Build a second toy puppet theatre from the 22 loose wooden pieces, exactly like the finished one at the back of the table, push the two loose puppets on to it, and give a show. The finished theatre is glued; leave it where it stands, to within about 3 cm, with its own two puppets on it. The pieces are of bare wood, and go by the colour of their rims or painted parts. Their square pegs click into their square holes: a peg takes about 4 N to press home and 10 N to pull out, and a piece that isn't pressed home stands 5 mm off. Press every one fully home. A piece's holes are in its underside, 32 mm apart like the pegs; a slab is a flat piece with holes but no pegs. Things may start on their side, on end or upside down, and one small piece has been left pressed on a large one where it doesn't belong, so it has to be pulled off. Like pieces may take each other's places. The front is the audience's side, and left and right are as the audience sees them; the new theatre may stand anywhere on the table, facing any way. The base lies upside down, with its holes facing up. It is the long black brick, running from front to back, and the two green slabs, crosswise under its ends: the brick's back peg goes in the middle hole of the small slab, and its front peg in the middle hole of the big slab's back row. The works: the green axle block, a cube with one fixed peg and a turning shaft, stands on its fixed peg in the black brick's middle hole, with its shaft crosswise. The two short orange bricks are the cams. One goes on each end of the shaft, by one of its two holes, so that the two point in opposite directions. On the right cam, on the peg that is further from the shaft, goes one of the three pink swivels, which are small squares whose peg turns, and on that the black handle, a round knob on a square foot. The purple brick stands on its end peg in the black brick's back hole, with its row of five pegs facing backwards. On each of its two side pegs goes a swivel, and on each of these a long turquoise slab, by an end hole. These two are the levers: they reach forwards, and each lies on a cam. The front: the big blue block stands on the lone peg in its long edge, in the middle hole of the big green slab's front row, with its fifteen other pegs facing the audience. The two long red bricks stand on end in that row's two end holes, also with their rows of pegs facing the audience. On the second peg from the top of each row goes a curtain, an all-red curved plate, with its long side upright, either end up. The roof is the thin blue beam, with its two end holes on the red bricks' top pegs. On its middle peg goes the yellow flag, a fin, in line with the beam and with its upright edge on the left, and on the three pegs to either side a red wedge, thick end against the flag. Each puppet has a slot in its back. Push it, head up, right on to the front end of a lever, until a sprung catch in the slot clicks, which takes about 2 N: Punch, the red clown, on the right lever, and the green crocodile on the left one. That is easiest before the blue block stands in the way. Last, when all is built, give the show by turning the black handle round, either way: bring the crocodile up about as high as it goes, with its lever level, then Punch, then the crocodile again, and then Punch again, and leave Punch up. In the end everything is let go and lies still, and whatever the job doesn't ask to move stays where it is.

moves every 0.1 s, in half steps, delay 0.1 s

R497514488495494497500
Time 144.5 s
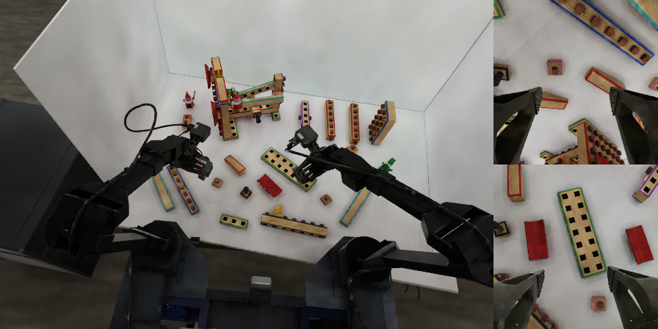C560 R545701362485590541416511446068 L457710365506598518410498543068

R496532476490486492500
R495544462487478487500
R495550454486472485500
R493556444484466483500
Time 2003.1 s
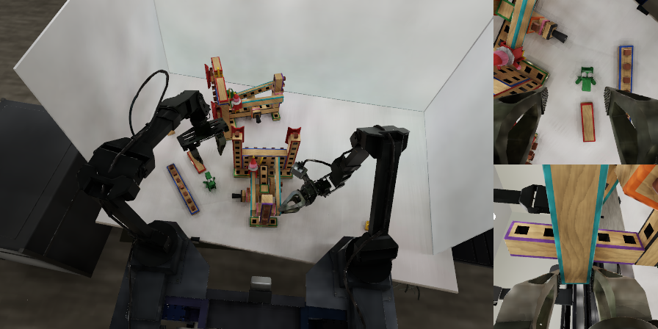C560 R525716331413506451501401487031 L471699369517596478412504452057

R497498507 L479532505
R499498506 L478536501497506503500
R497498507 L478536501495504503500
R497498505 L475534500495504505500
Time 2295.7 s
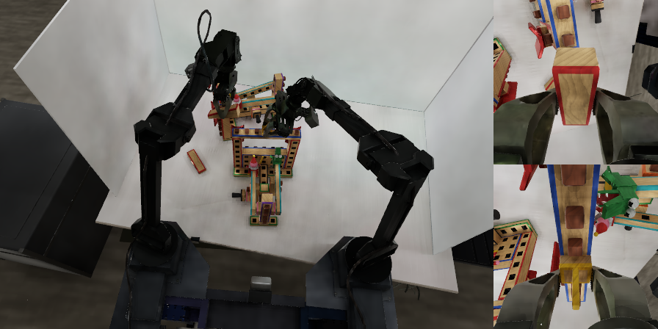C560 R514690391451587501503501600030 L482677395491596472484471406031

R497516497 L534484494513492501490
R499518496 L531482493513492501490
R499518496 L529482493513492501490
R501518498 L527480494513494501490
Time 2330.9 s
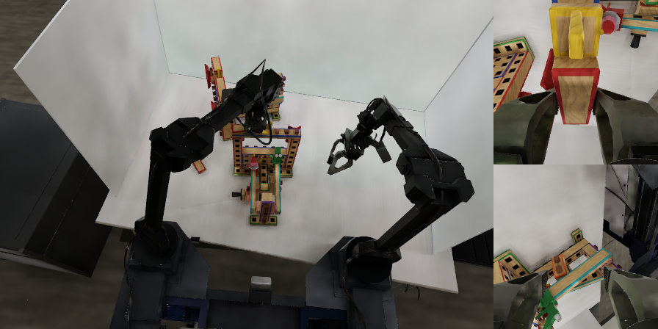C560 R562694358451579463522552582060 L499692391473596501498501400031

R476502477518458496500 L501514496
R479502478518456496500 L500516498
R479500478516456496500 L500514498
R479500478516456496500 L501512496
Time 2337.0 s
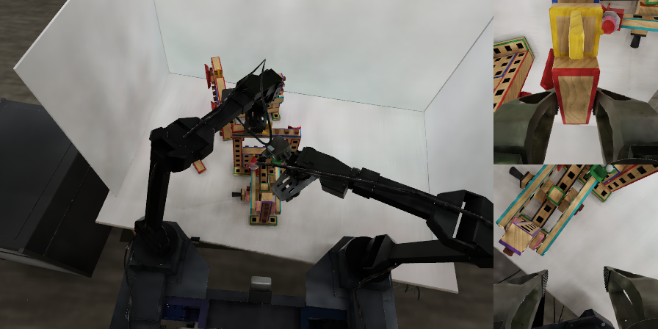C560 R533685337507597522423519440060 L499692391472596501498501400031

R474486496516458496500 L500514498
R473486500516458496500 L501512496
R467488508516458496500 L500514498
R464488514515460494500 L500516498
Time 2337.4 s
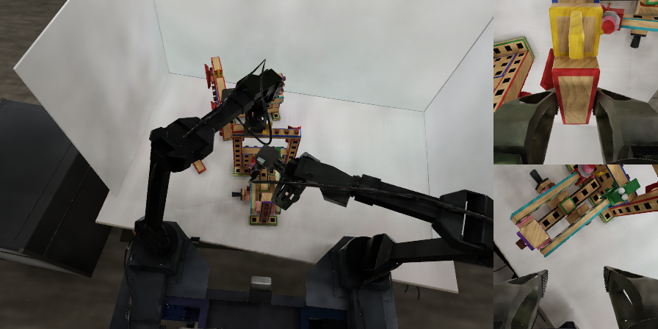C560 R529683336503595532442527423060 L499692391472596501498501400031

R458490524517460492500 L499512496
R453488529517460492500 L501514496
R447488535519460492500 L500512498
R444490542519462492500 L500514498
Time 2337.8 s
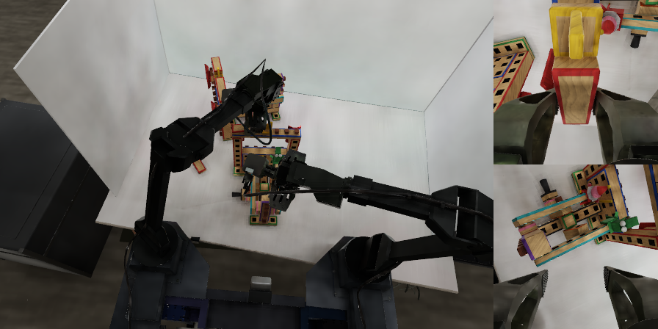C560 R523683340500592540466538414060 L499692391472596501498501400031

R444492544518462490500 L501512496
R443494548518462488500 L500512498
R444496550517464486500 L499514496
R446496552518466488500 L500512498
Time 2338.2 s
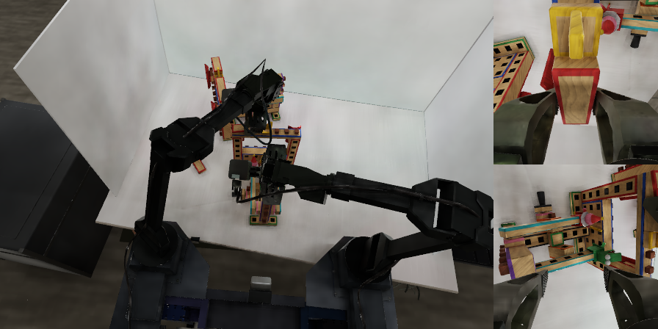C560 R514683347498587548492548413060 L499692391472596501498501400031

R447500553515464486500 L500514498
R446502552515464486500 L501514498
R449502553517466486500 L500512498
R446504552515466486500 L499514496
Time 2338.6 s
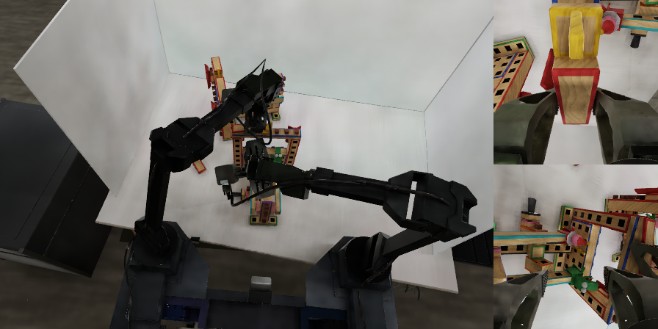C560 R505686355495584555520555419060 L499692391472596501498501400031

R447504545515466486500 L500514498
R451504546516468488500 L500514498
R453506544516468488500 L500514498
R453508544515468486500 L501514496
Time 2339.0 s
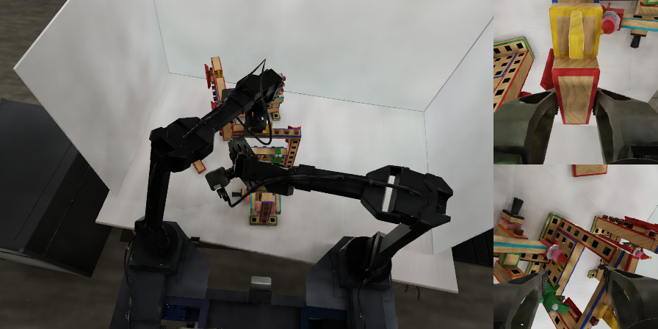C560 R497689362491580560544557431060 L499692391472596501498501400031

R453510544515468484500 L500512498
R452512542515468484500 L500514498
R450512542515466484500 L500512498
R452514540515466484500 L499514496
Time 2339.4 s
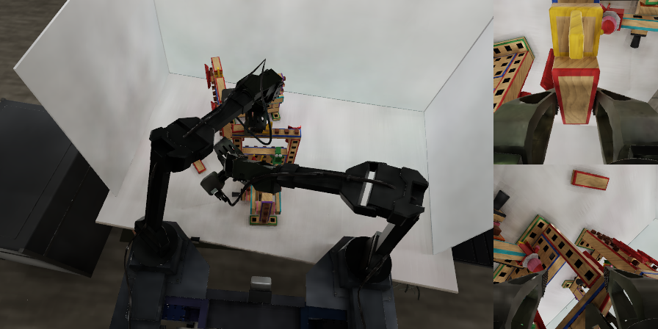C560 R489694368487576563565555447060 L499692391472596501498501400031

R454514540515466484500 L501512496
R455516537515466484500 L500514498
R455518537515466484500 L501514498
R455518535514464482500 L500514498
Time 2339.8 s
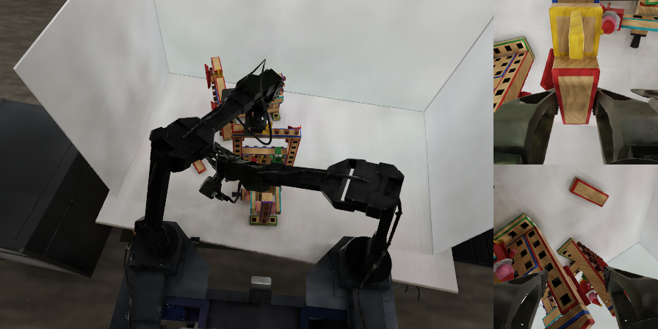C560 R481700373482573566582548468060 L499692391472596501498501400031

R456522533514464482500 L499514496
R456520533515466484500 L500514498
R456522531513466485500 L501512496
R458524532515466484500 L498514499
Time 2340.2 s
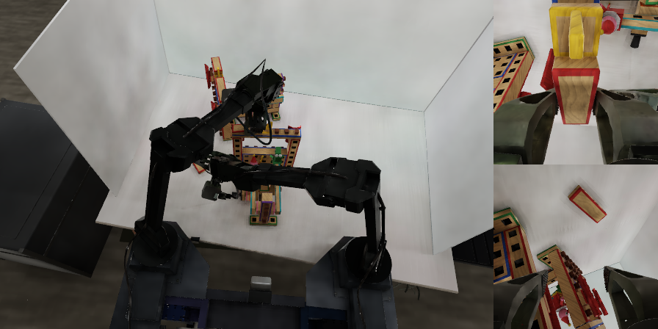C560 R473707377477572566593537492060 L499692391472596501498501400031

R461526528515466484500 L500514498
R461524526515464484500 L499514496
R463526525514464482500 L499514496
R463530525513466485500 L500512498
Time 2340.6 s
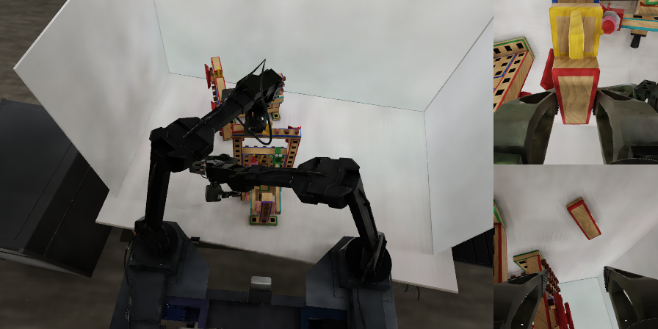C560 R467716380471570565596523517060 L499692391472596501498501400031

R464530523513466485500 L500514498
R466532522513464485500 L501514498
R468528520513466485500 L500512498
R474524520512472489500 L499512496
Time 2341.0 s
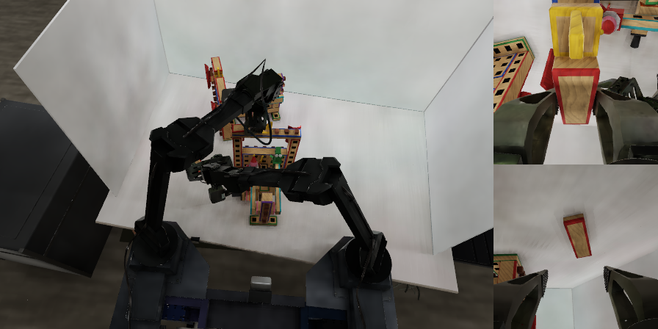C560 R461726382466571562591509540060 L499692391472596501498501400031

R477516518510478491500 L499514496
R481504523508486498500 L500514498
R485502524504494501500 L501514498
R488494527 L499514496
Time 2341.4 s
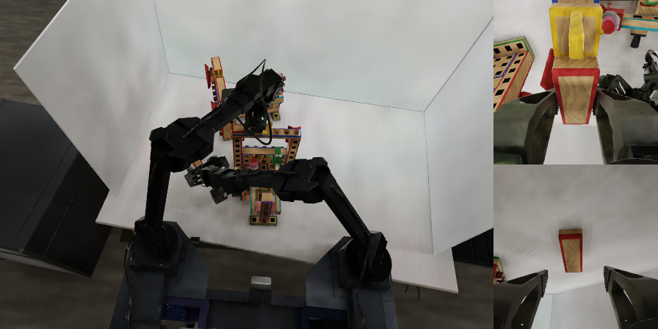C560 R457733383462571560585501552060 L499692391472596501498501400031

R490488527503498503500 L501514498
R489486523 L500516498
R491486525 L499514496
R489486523503500503500 L500512498
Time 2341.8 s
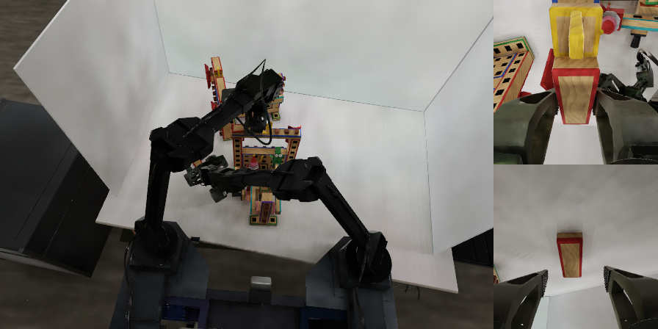C560 R456736385462571559584501554060 L499692391472596501498501400031

R491482523 L500516498
R494478520 L500514498
R496472517503502505500 L501512496
R498474517503502505500 L499514496
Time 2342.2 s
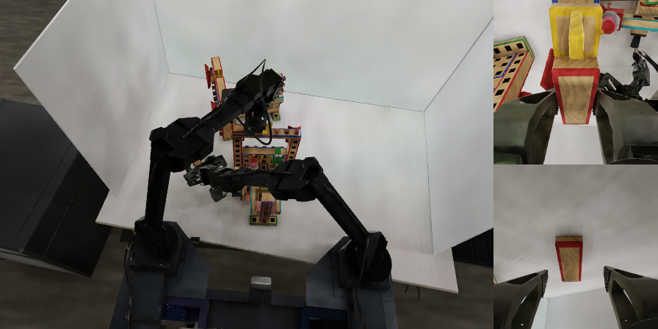C560 R455737386462571559584500554060 L499692391472596501498501400031

R497476515503502505500 L499514496
R495472515503502505500 L500514498
R497472515 L501514496
R498474517 L500512498
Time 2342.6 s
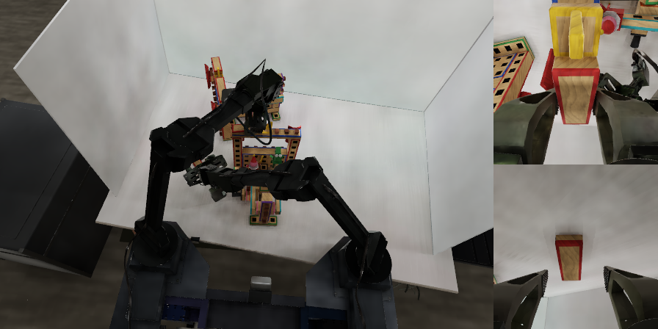C560 R455737386462571559584500555060 L499692391472596501498501400031

R498474517 L498512499
R497474515 L500512498
R497472515 L501512498
R497472513 L501512496
R495472514 L499514496
R497472513 L501514496
R495470515503502505500 L499514496
R497470515503502505500 L500514498
R495472515503502505500 L500512498
R497472513 L501514498
R497474513 L500512498
R497472513501502506500 L500514498
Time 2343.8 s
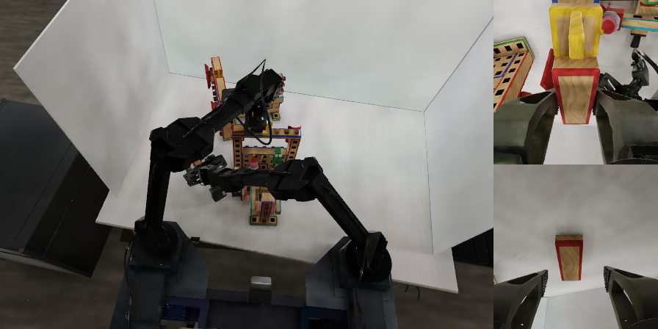C560 R455737386461571559584500555061 L499692391472596501498501400031

R499472515501504506500 L499514496
R497474515 L501512496
R499472513 L500514498
R499472515 L500514498
R497474513 L498512499
R497472515 L499514496
R498472525503504505500 L500514498
R498476533503504505500 L501514498
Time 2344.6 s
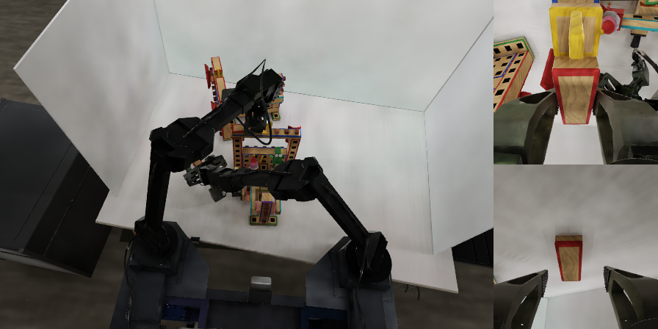C560 R455737386461571559584500554061 L499692391472596501498501400031

R496478538503506505500 L501514496
R499480541503506505500 L499514496
R488488538503504505500 L499514496
R484492539503502505500 L500514498
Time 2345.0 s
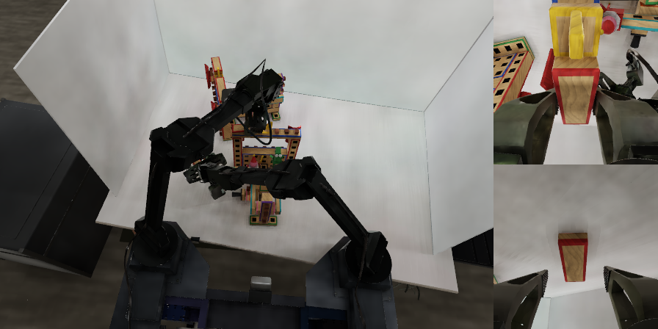C560 R455739390462571560585501553061 L499692391472596501498501400031

R487488534503502505500 L499516496
R487486532504502507500 L501512496
R489484531503502505500 L500514498
R488482529503502505500 L500514498
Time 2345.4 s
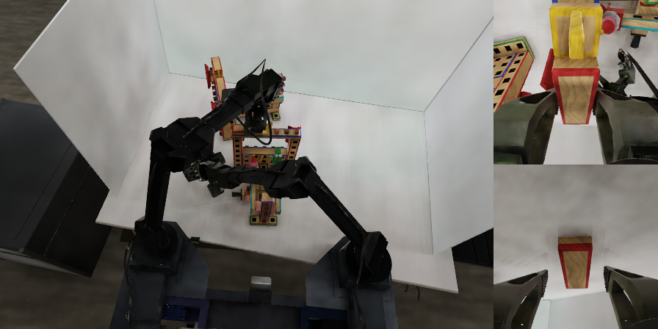C560 R453742393462570560585501553061 L499692391472596501498501400031

R489482525501502506500 L500514498
R491480525503502505500 L500512498
R487478526503502505500 L500514498
R490478527503502505500 L500512498
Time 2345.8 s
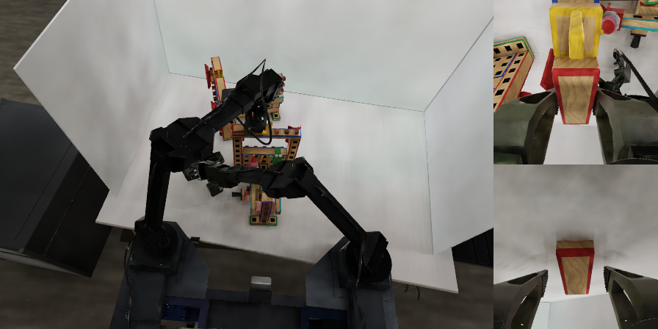C560 R452744395462570560585501553061 L499692391472596501498501400031

R491474525503504505500 L501512496
R497474523503504505500 L499514496
R496470519503502505500 L500514498
R496468517503502505500 L500514498
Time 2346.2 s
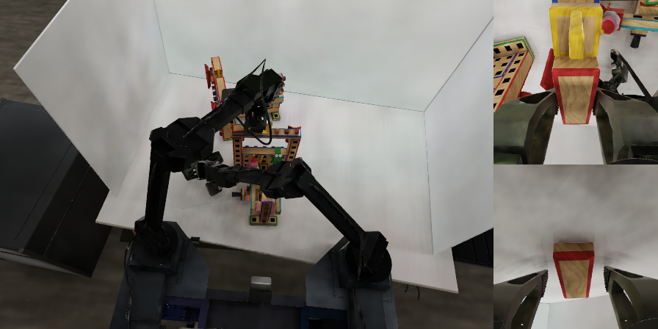C560 R451745396462570560585501553061 L499692391472596501498501400031

R501468520503504505500 L499514496
R496468517503502505500 L499514496
R495468515503502505500 L499514496
R496468517503502505500 L499514496
R496468517503502505500 L501514496
R498470517503502505500 L499514496
R496464519503502505500 L499514496
R498468517503502505500 L500512498
R493466516503502505500 L498512499
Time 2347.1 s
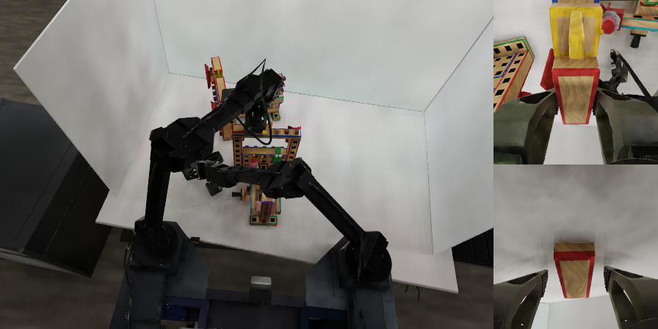C560 R451745396462570560585501553061 L499692391472596501498501400031

R496468517503502505500 L500514498
R496466517503502505500 L499514496
R498468517503502505500 L500512498
R498470517503502505500 L499514496
R498470517503502505500 L500514498
R495468515503502505500 L501514498
R497470515503502505500 L500514498
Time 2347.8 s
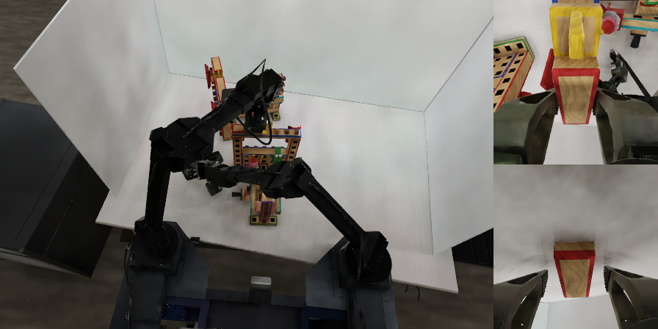C560 R451745396462570560585501553061 L499692391472596501498501400031

R498466517503504505500 L499514496
R498466517501504506500 L500514498
R495468515503502505500 L499514496
R495466515503502505500 L501516496
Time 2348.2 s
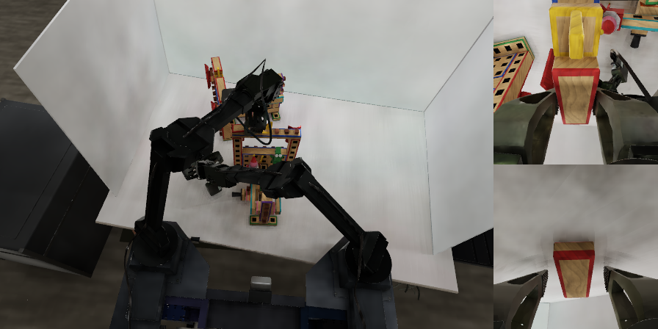C560 R451745396462570560585501553061 L499692391472596501498501400031

R498470517 L501514498
R495468515503502505460 L501514496
R497470515503502505460 L499514496
R497470515503502505460 L499514496
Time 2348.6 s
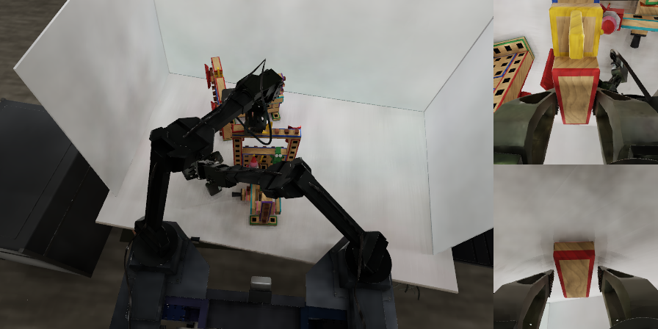C560 R451745396462570560585501553039 L499692391472596501498501400031

R497470515501502506469 L501514496
R497470513501502506469 L500512498
R497470513503502503469 L500514498
R498468519 L500514498
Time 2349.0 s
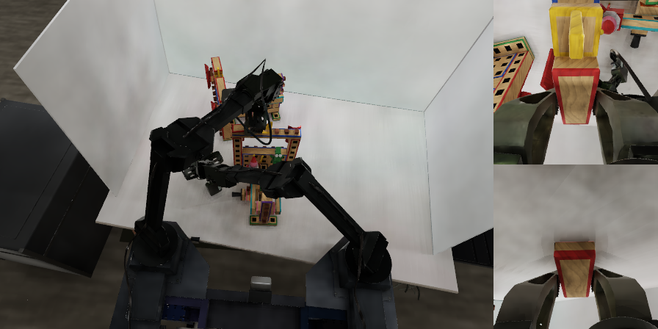C560 R451745396461570560585501553031 L499692391472596501498501400031

R496466517503502505490 L501514498
R495470515503502505490 L500512498
R496468517503502505490 L499514496
R497470515 L500514498
R497470515 L501514496
R500470516503502505490 L500514498
R500470516503502505490 L500514498
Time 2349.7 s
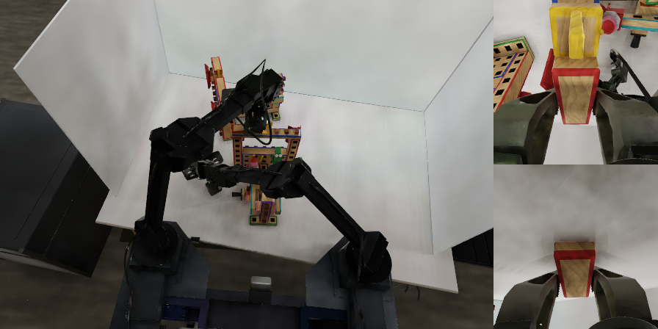C560 R451745396462570560585501553031 L499692391472596501498501400031

R498468517503502505490 L499514496
R497470515501504506490 L500514498
R499472515 L500514498
R498468517 L501514496
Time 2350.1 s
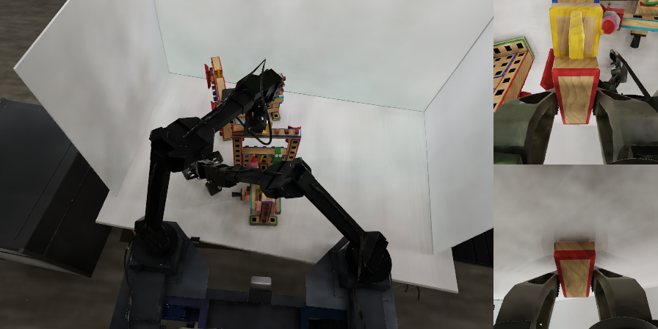C560 R451745396461570560585501553031 L499692391472596501498501400031

R498470517 L500512498
R495468515 L499514496
R498468517 L501516498
R500468518 L500514498
R498468517 L498514499
R498468517 L499514496
R498468517 L501514496
R498468517 L501514498
R497470513 L499514496
R497468515 L500514498
R498470517 L501514498
R497470515 L501514496
R498470517 L500512498
R500450516 L500514498
R499430515 L500514498
R501410506497510507490 L500512498
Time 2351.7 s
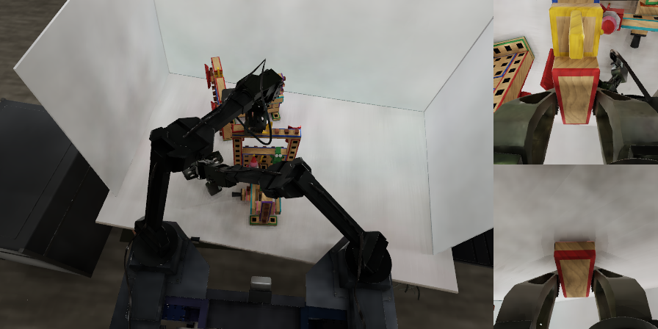C560 R451745396462571560585501553031 L499692391472596501498501400031

R499390496494516512490 L500514498
R500400482488524517490 L501512496
R502420467482532521490 L500512498
R504432464480536521490 L499514496
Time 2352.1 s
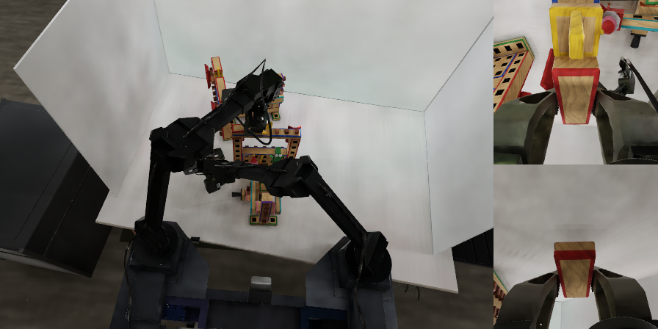C560 R454737394467574559590507543031 L499692391472596501498501400031

R502436465481534523490 L499514496
R508436473481536523490 L501512496
R511440475481536523490 L500512498
R513438476481538523490 L500512498
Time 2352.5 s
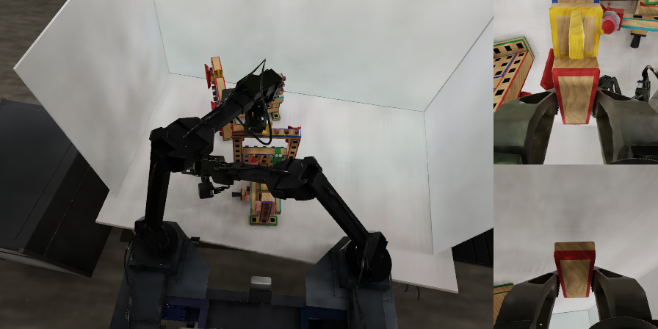C560 R457735387472579555596520519031 L499692391472596501498501400031

R511442475481536523490 L501512498
R508440471480536521490 L500512498
R510444471480536521490 L500512498
R512442471480538521490 L500514498
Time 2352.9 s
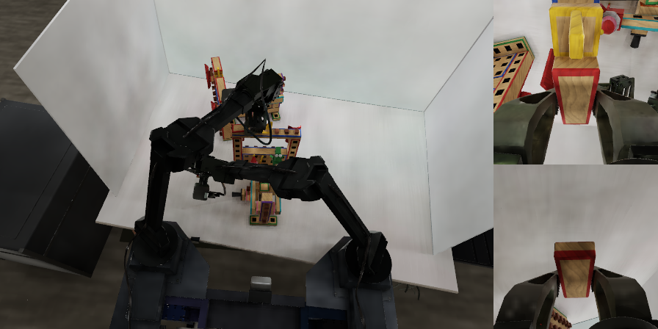C560 R460732382477584550595530494031 L499692391472596501498501400031

R512444471480538521490 L500512498
R511442469482538521490 L501516498
R511442469482540521490 L500514498
R509442467480538521490 L500514498
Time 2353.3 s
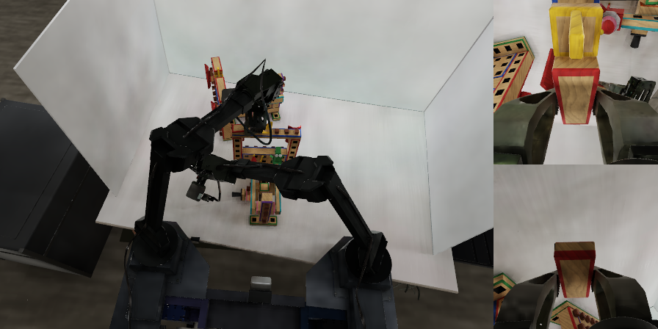C560 R464729377482588544588535467031 L499692391472596501498501400031

R510444465480538521490 L501512498
R510444465480538519490 L501514498
R512446464480540519490 L500514498
R511446460480540519490 L499514496
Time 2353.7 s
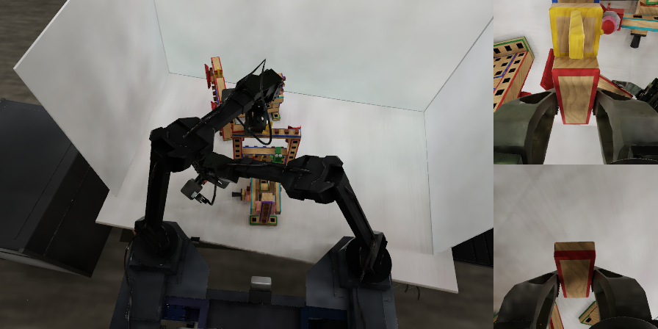C560 R468726370484592536574535443031 L499692391472596501498501400031

R509446461479538517490 L500512498
R508448457479538517490 L500514498
R510448457479538515490 L499514496
R510448455479540515490 L501512498
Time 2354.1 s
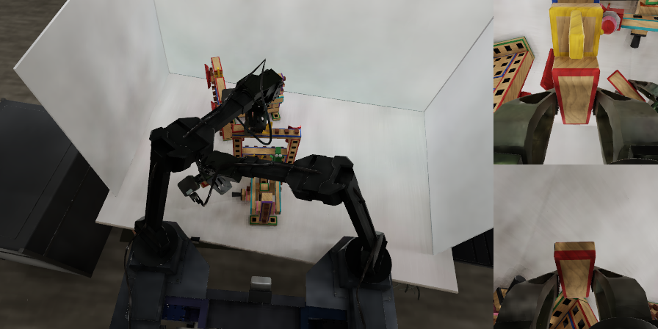C560 R471723363486595527556530422031 L499692391472596501498501400031

R510450455479538515490 L500512498
R509448453477538516490 L499514496
R509450451476538514490 L501514498
R509450449476540512490 L501514496
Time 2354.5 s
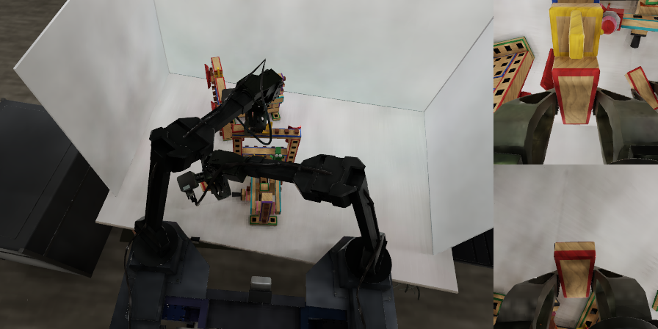C560 R474720355487598516534520408031 L499692391472596501498501400031

R509450451476540512490 L501512498
R508450447478538511490 L499512496
R508448447476538512490 L500512498
R507448443476536510490 L499514496
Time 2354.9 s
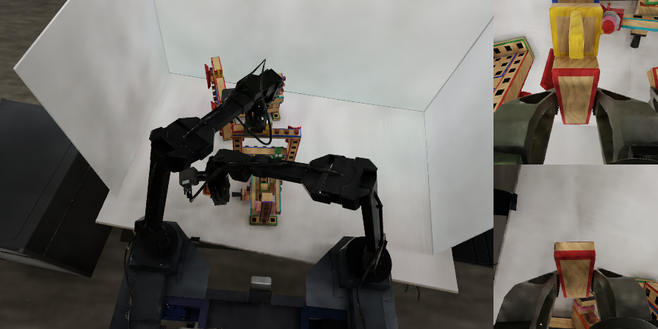C560 R476716346487599505510506401031 L499692391472596501498501400031

R508448447476538510490 L499514496
R510448444475538508490 L501512496
R511448442475536508490 L501512496
R511444442473536506490 L500514498
